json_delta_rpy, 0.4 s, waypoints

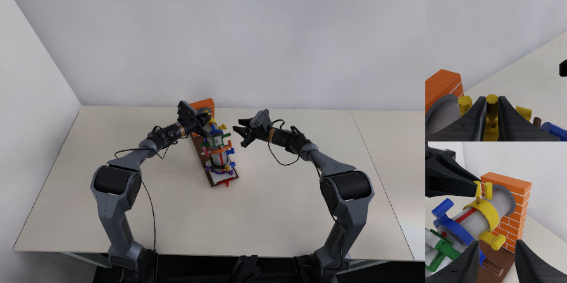R 454 -42 215, 53 79 -29, 83 -56 0, 32. L 486 80 224, 69 -67 -27, -70 -71 -2, 10. Camera -117 41 929, 57 2 -82, 3 -100 0

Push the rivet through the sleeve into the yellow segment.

{"right": {"position": {"x": -0.2, "y": -0.1, "z": -0.5}, "rotation": {"roll": 0.1, "pitch": 0.1, "yaw": 0.0}}, "left": {"position": {"x": -1.3, "y": 0.4, "z": -6.2}, "rotation": {"roll": -0.2, "pitch": 1.0, "yaw": 0.6}, "grip": 0.00}}
